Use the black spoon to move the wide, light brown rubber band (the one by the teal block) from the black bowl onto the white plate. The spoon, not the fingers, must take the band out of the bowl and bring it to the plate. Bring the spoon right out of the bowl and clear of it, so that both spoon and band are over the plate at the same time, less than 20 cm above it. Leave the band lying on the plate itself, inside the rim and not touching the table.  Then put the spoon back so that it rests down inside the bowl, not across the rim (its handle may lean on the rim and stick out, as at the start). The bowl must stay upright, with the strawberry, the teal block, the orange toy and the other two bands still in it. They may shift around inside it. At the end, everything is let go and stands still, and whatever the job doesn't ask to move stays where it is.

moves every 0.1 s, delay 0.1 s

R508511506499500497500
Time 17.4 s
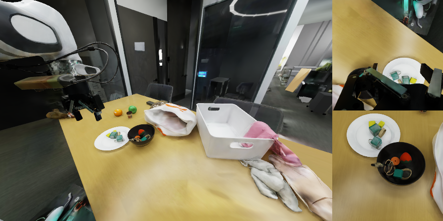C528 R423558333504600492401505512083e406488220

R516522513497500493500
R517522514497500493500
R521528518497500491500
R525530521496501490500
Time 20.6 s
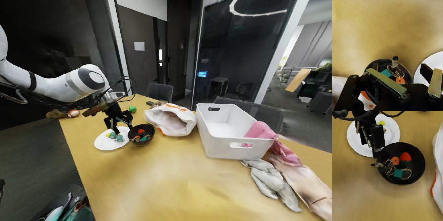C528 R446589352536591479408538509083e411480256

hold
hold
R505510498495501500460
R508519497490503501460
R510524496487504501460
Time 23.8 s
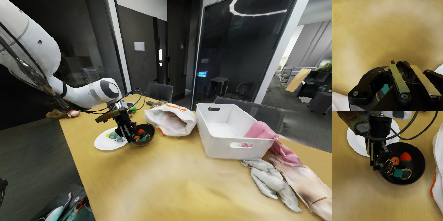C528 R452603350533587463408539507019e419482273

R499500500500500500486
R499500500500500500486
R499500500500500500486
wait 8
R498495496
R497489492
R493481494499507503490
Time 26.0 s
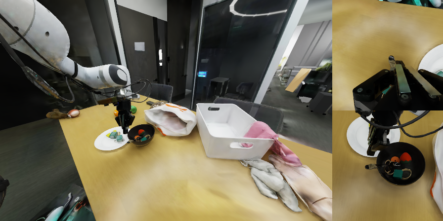C528 R446588351504586450411526538000e422484277

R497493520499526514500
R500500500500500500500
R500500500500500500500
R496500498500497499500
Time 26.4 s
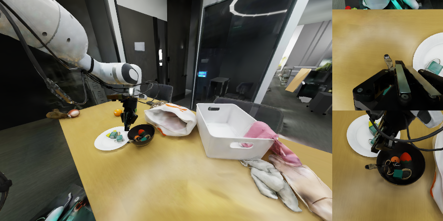C528 R447587354489585449417521552000e426486282

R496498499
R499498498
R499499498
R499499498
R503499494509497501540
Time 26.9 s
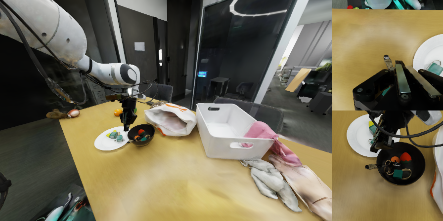C528 R446587354490585448417521551000e426485281

R506499489516494501540
R509499485523492501540
R510498479527490502540
R509497475529490502540
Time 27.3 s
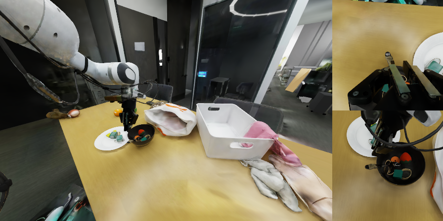C528 R448588354492590457414516549023e423483275

R509498474530489502540
R508500475529490502540
R507501477526491501540
R506501480523492501532
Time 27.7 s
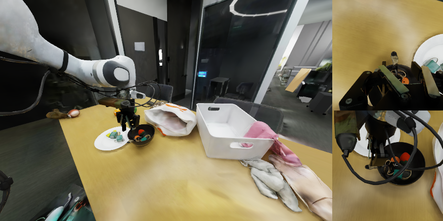C528 R451586349493598479410503543056e416480258

R504502486517494501523
R503502489515494501515
R504502492515494500507
R505502493516494500500
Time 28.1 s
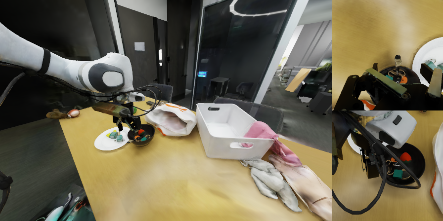C528 R452586345493599491408497539084e411481247

R505501492517494500500
R503500493514495500500
R501500495511496500500
R499500498508497500500
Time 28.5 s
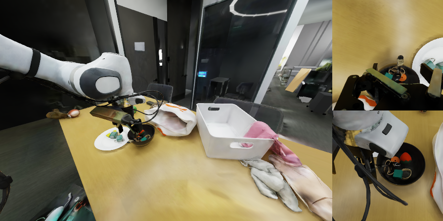C528 R454587342493600502406492534083e408482240

R499500501507498500500
R500501502506498500500
R500501503506498500500
R500501501504499500500
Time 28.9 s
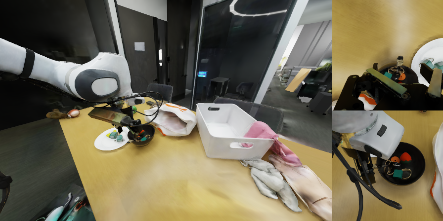C528 R454586342493600505406491532083e407482237

hold
hold
hold
hold
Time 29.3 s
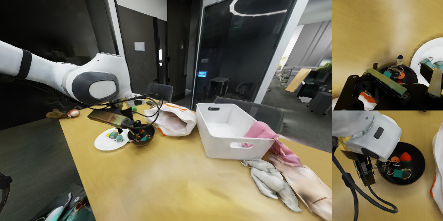C528 R454587342493599508406490532083e407483236

hold
hold
hold
R497507503493498503460
R494513505486497505460
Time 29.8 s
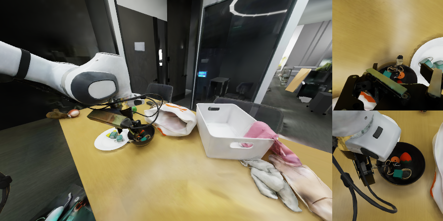C528 R454586342493599508406490531082e407483236

R492519507480496507460
R493521510475495509468
R496523512476496507477
R499522513479496506485
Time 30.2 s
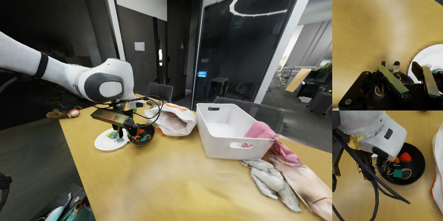C528 R450591342486599495405488529050e411481244

R501517510483497503494
R502513507488498501500
R503509504491499499500
R503507502493500498500
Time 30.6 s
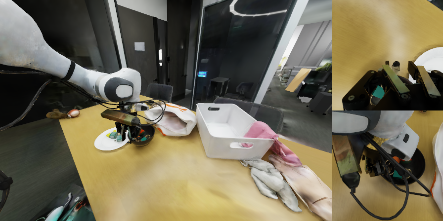C528 R449598345481597483405486528040e417480257

R503506501494500498500
R503507502495500498500
R503508502495500498500
R504508503496500497500
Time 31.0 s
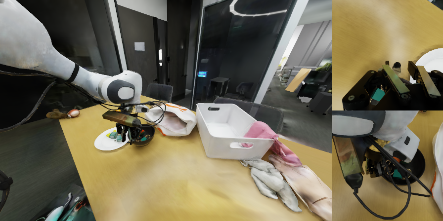C528 R449600345480596481405486528040e418480259

R504506504496500497500
R504504504497500497500
R505503504497500497500
R505502504497500497500
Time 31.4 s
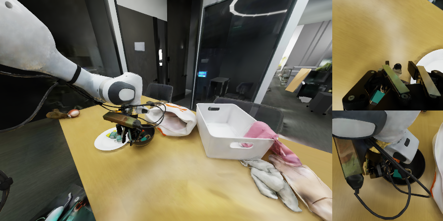C528 R448601344480596481405486528040e419480261

R505502504497500497500
R504502504497501497500
R503501504498501498500
R502500502
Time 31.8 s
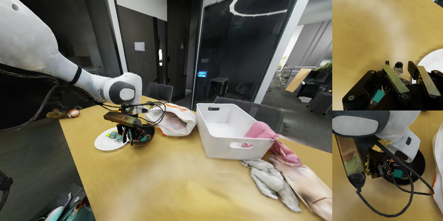C528 R449602345482596479405488528040e419481262

hold
R501499498
R500498497
R500498497
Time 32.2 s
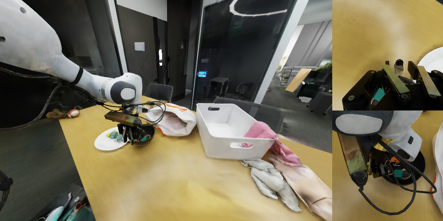C528 R450602346483596478405489528040e420481263

R500498497
R500498497
R500498497
R500498497
R500498497
R499498498
R499498498
R499498499
hold
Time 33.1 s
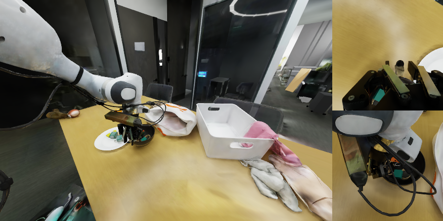C528 R450602346483596478405489529040e420481263

hold
hold
hold
hold
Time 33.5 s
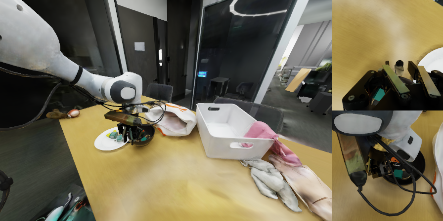C528 R450601346483596478405489529040e420481263

R499501500500500500460
R499501499500500500460
R500501499500500500463
R500501499500500500472
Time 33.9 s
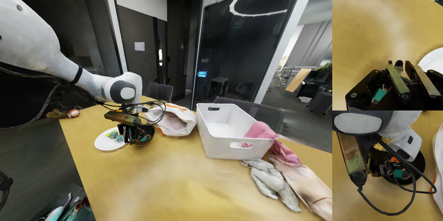C528 R450601346483596478405489529024e420481263

R500501499500500500480
R500501499500500500486
R500501499500500500486
R500501499500500500486
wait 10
R499494500
R499488501
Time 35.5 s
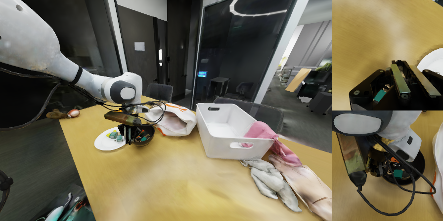C528 R450601345483596478405489529014e420481262

R495478504497507501490
R491470508493514502490
R489467516491520503490
R488467523490523505490
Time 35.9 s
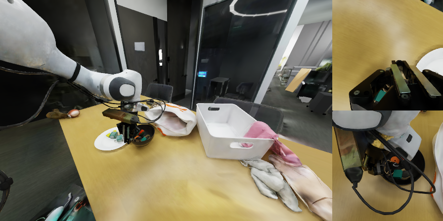C528 R449597344481595476407491535014e419480262

R490472527490524507490
R493478529489524508490
R496484531489525510490
R498488533489525511490
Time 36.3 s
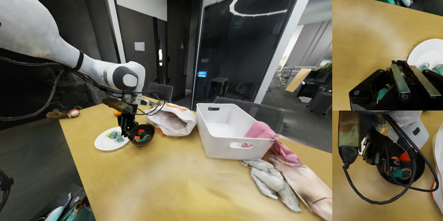C528 R446589348472592473417491555014e421481264

R501490534489525512490
R504491534490525512490
R506491534490525512490
R507491533490524512490
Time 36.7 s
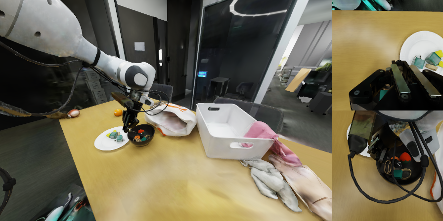C528 R445586353457586473433490574014e426483272

R508491534490524512490
R510491534490524512490
R511492533490523512490
R511493531491521511490
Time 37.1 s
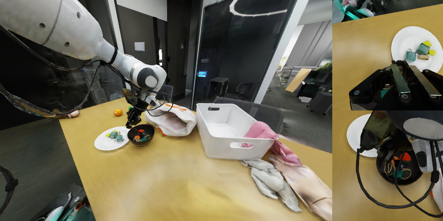C528 R447584359443579478453490588014e431485278

R511494528492518510490
R507495523494512507490
R506495520494510506490
R505495519495509505490
